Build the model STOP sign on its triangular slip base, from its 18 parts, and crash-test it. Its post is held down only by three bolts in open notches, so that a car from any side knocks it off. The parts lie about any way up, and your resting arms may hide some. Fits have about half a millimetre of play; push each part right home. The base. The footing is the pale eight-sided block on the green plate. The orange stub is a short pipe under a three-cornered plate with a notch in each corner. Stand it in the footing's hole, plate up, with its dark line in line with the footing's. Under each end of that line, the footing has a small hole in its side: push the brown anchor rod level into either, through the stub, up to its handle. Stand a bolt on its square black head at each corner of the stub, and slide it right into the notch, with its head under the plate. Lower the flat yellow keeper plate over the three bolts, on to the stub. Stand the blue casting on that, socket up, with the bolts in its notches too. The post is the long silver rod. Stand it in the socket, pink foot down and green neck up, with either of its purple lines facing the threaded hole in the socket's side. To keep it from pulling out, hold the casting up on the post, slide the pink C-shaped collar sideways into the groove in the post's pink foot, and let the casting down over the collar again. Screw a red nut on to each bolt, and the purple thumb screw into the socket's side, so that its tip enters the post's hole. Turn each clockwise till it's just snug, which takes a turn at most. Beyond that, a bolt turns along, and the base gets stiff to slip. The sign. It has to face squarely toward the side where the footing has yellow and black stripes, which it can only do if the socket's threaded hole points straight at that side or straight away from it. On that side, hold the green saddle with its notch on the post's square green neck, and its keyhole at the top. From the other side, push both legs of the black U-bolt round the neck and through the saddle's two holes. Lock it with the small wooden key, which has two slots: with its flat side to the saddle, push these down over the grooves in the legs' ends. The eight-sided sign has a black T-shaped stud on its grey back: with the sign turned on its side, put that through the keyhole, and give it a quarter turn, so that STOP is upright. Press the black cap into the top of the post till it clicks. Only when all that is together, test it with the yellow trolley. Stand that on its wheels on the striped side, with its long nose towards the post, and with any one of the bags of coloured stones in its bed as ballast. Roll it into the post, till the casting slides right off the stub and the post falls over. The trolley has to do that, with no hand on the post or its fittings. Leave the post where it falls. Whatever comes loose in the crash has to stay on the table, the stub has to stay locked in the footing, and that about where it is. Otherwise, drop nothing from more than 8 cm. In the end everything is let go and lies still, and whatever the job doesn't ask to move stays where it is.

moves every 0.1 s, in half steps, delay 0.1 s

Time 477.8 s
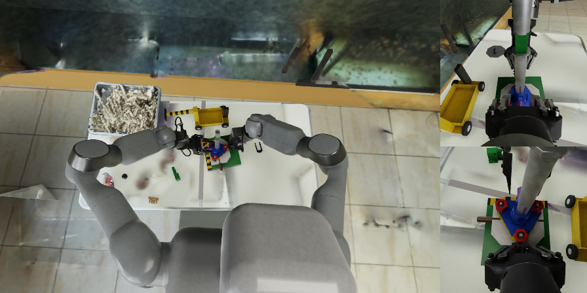C572 R512839360465594498475493597009e589709309 L495819355569572513519499402048e402702300

R493500495
R493500495
R493498495
R493498495
R493498495 L510512502
R493500495 L517518502
R493500495 L519520502
R493498495 L508514503
R493498495 L506510503
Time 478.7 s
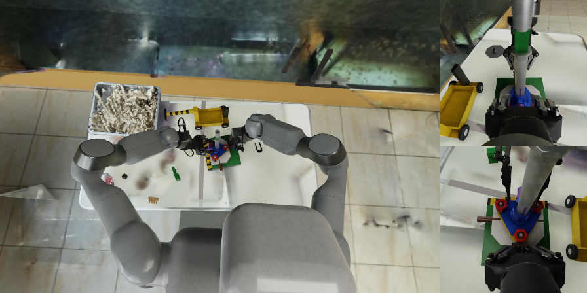C572 R512839360465594498475493597009e589709309 L498822355569572513519499402048e404704301

R493500495 L508510503
R493498495 L510510502
R493498495 L510510502
R493500495 L508510503
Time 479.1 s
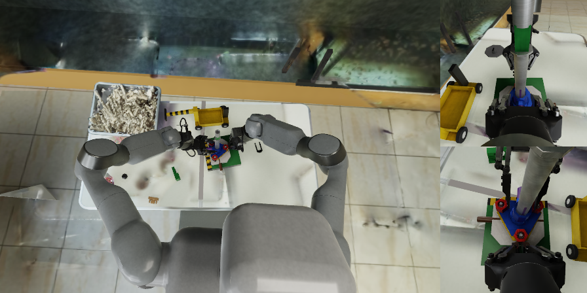C572 R512839360465594498475493597009e589709309 L499824356569572513520499402048e406706302

R493498495 L508508503
R493498495 L503504501499498498460
R493498495 L500500500499498498460
R493500495 L498500501500500500463
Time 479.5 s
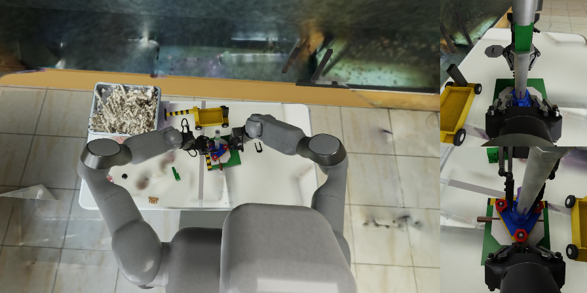C572 R512839360465594498475493597009e589709309 L501825356569571513520498402035e407707303

R493498495 L497502499500500500468
R493498495 L497502499500500500468
R493498495 L497502499500500500468
R493500495
R493500495
R493498495
R493498495
R493500495
R493498495
R493498495
R493498495
R493500495
R493500495 L500500500500498500490
R493498495 L502500499500496500490
R493498495
